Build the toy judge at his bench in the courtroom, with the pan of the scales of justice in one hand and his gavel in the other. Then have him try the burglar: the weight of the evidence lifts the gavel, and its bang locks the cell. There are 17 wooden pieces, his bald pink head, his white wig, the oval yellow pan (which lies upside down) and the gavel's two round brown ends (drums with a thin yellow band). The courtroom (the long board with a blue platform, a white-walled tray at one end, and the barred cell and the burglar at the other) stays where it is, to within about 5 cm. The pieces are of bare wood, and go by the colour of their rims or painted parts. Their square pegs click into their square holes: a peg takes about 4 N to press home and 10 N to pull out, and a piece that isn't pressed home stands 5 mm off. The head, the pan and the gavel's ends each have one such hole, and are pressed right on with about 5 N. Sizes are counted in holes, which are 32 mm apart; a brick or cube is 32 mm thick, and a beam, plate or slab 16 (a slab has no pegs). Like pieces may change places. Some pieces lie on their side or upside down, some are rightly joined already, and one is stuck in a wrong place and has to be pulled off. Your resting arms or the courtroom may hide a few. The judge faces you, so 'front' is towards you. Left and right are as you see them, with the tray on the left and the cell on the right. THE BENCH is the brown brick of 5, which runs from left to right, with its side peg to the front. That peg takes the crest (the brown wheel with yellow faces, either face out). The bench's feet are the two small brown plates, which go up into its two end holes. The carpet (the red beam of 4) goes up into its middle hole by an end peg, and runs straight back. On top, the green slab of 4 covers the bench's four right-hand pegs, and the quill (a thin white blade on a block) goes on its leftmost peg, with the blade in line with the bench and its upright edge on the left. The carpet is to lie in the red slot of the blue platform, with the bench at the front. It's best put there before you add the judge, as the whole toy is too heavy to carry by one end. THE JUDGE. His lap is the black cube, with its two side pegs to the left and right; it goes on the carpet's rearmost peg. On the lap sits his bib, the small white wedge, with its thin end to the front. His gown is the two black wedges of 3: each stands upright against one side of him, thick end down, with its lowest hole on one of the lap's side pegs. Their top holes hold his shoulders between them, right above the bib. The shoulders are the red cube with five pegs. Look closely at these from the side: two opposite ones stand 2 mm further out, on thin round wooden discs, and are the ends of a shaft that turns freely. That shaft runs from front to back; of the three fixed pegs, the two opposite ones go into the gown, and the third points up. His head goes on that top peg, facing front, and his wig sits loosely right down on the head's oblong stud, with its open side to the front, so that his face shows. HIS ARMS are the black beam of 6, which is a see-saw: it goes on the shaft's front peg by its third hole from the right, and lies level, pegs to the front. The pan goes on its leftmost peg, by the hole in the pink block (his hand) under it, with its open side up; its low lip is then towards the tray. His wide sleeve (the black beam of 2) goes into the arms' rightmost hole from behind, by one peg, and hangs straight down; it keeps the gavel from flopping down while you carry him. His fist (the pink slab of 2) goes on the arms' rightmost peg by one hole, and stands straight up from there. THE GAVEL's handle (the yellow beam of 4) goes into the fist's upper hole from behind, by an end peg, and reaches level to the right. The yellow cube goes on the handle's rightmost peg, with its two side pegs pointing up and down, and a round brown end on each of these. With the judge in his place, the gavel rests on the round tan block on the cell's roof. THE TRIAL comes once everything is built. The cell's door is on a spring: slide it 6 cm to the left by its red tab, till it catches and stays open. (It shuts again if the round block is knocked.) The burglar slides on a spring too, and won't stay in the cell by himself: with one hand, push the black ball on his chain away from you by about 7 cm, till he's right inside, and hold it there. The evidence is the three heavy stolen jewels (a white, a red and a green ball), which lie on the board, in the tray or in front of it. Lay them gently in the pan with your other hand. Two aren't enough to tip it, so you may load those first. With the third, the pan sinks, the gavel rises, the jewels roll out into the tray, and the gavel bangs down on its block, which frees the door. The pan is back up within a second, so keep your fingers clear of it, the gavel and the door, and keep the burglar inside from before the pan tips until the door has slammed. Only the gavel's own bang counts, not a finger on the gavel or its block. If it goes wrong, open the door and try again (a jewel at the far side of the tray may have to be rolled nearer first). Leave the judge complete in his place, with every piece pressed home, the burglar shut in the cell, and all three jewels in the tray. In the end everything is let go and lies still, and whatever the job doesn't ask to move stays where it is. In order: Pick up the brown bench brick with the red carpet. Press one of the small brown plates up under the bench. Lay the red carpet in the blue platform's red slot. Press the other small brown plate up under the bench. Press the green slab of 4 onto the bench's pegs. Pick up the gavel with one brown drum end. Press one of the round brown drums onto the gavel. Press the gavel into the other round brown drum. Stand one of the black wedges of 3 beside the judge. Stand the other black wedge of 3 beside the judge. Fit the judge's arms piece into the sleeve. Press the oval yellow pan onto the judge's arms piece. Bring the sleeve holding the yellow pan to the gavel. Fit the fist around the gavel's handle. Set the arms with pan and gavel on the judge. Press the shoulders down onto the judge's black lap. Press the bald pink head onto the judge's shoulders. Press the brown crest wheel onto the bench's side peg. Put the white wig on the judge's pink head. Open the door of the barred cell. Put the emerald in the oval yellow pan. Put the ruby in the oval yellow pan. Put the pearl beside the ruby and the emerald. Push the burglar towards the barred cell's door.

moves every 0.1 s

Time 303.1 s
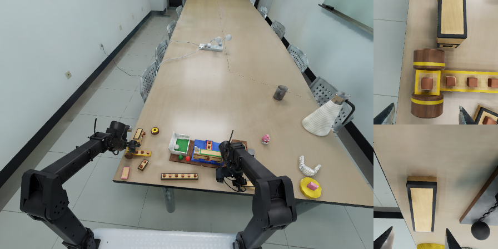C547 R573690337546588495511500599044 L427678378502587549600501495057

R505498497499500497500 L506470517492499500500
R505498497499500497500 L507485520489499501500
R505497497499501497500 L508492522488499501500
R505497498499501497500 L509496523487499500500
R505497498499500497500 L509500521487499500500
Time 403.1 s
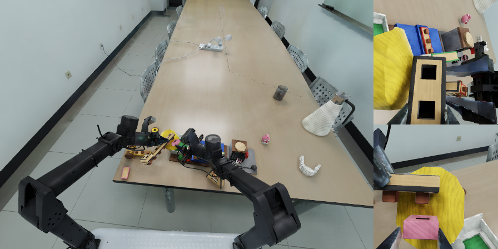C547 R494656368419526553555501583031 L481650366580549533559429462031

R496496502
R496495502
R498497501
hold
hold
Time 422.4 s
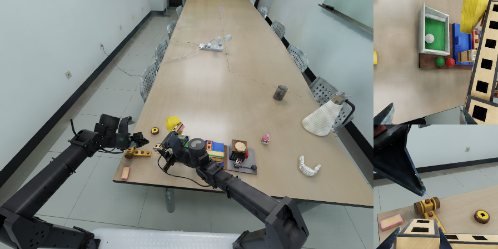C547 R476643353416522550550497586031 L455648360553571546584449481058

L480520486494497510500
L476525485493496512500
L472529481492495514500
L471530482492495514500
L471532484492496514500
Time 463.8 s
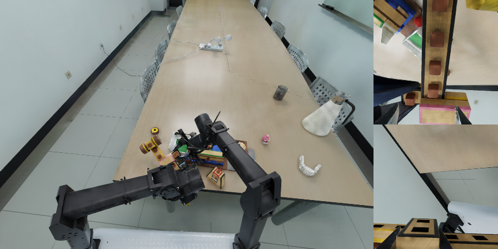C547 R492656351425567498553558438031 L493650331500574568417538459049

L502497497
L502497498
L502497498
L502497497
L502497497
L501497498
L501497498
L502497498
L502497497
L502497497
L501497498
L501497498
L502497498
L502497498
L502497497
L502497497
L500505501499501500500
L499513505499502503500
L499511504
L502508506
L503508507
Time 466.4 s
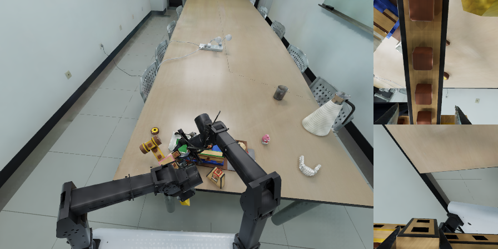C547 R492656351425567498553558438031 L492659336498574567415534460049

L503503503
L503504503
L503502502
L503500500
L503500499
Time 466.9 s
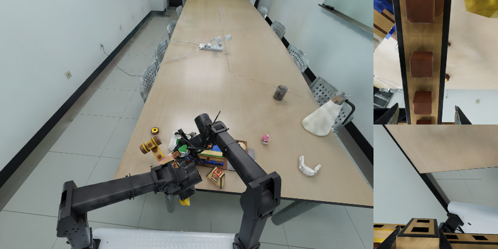C547 R492656351425567498553558438031 L492660338498574567415534460049

L503499499
L503499499
L503499499
L503499499
L503499499
L503499498
L503499498
L503499498
L503499498
L503499498
L502498499
L502498500
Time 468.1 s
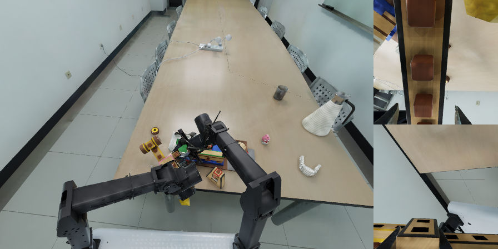C547 R492656351425567498553558438031 L492661338499574567415534460049

L501498500
L501498500
L501498500
L501498500
L501498500
L501498500
L501498500
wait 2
L500499500500500500460
L500499500500500500460
L500500500500500500464
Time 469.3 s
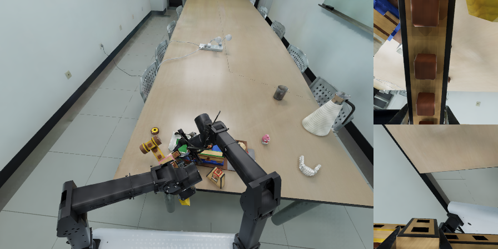C547 R492656351425567498553558438031 L493660338499574567415535460031

L500500500500500500469
L500500500500500500469
L500500500500500500470
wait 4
R500500500500500500522
R500500500500500500522
R500500500500500500518
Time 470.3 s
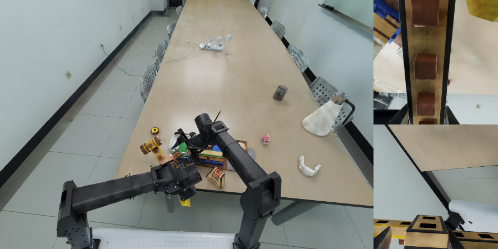C547 R491655351425566497553558438050 L493661337500576565415535460031

R502502501 L498498502
R502502501 L498498502
R502502501 L498498502
R502502501 L498498502
R502502501 L498498502
R502502501 L498498502
R501502501 L498498502
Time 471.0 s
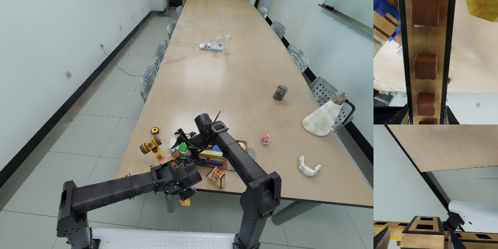C547 R492655351425566498553558438051 L493661338500575566415535460031

R501502501
hold
hold
R509493500
R518484501
R526478500500500500487
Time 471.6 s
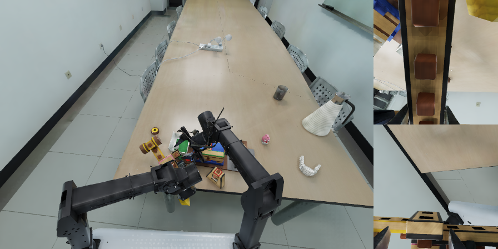C547 R496651352426567499553558438049 L493661338500575567415535460031

R529476497499499500487
R525479495499499500492
R518496489498500492489 L491493501
R514512483496501484490 L482486503
R513517482497502481491 L474479504
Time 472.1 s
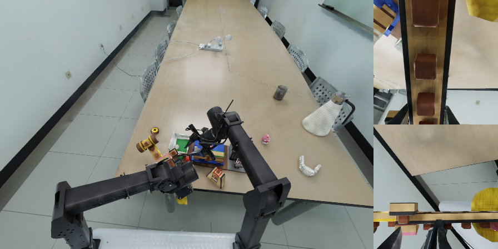C547 R506648349434575499559550437029 L488657338499574567415535460031

R512516485499502483500 L470477504
R510515488499502485500 L473481502
R510515489499503485500 L473483500
R512515488500504484500 L472484498
R512513489500504485500 L473485497
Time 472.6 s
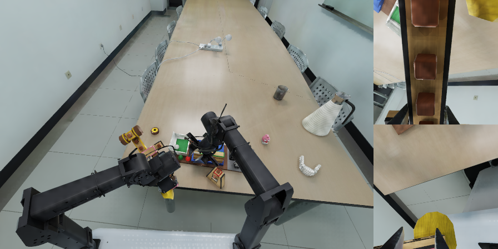C547 R510654343454589501568535436026 L474646340499573568416536460031

R514513489501504483500 L474486496
R518515487502504481500 L475488496
R521514487503504479500 L479490496
R522512489504505478500 L484493496
R523510490506505478500 L493499496
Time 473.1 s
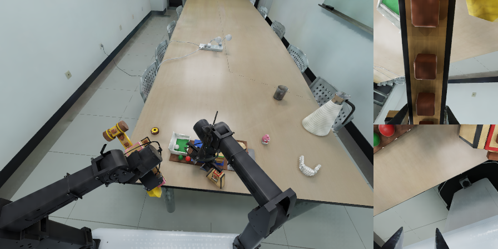C547 R517660338483598507573518434026 L462640339498573568415535460031

R524509490507505479500 L500502498
R526506493509505479500 L504503499
R526504495510504479500 L504503499
R525500497511504480500 L504503499
R525498498512504480500 L504503499
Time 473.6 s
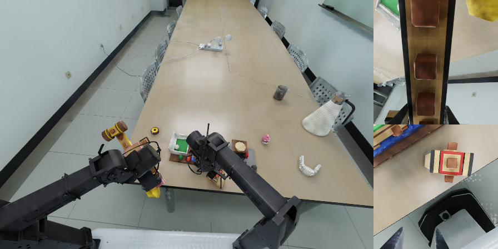C547 R527662335514597522574505433026 L462640338498573568415535460031

R524497498513504481500 L504503499
R523496499513503482500 L504503499
R519500503510502488500 L503502499
R516505506507502492500 L502501500
R512507507505502495500 L502501500
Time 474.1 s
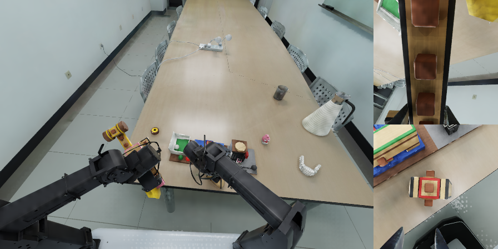C547 R535662335531589534573500432026 L462640338500574567415535460031

R508505505504501496500
R507504505503500497500
R506504505502500497500
R506505504
R506506504
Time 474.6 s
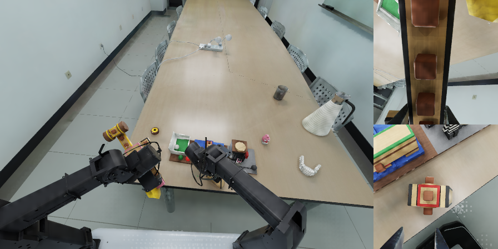C547 R536665336532588536573501431026 L462640338500575567415535460031

R507506504
R505503503
R504500502
R504499501
R504499501
R504499501
R504500501
R504499501
R504499501
R504499501
R504499501
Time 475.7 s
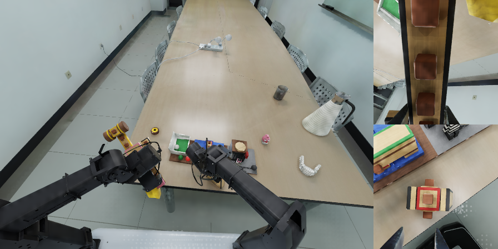C547 R537666337533587536573501431026 L463640338500575567415535460031

R504499501
R503500500
R502500500
hold
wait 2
R505508503
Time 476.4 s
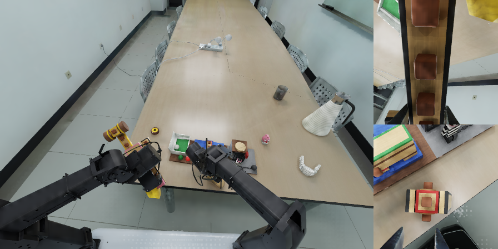C547 R537666337534587536573500431026 L463640338500575567415535460031

R508516506
R505513506
R502510507
R503511507
R504512505
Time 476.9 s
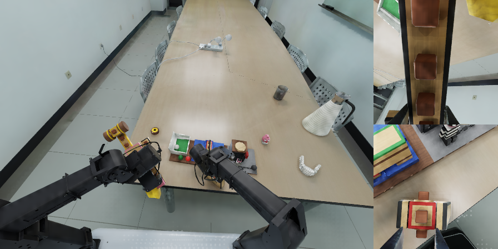C547 R541673339535586536572499431026 L463640338500575567415535460031

R502511505
R501509505
R500508504
R500508503
R500508503
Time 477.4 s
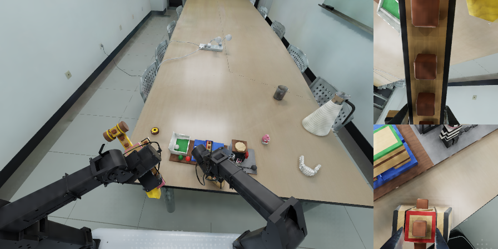C547 R542676341535586537572500431026 L463640338500575567415535460031

R500508503
R499506502
R498505501
R498504501
R498504501
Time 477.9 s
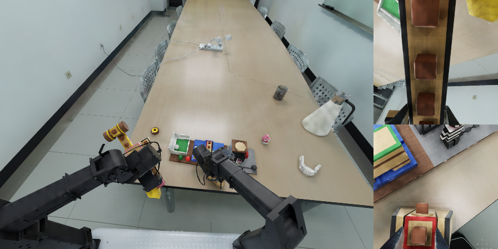C547 R543677342535586537572500431026 L463640338500575567415535460031

R498503500
R498503500
R498503500
R498502500
R498502499
R498503499
R497503499
R497502500
R497502500
R497502500
R497502500
R497502500
R497502500
R498501500
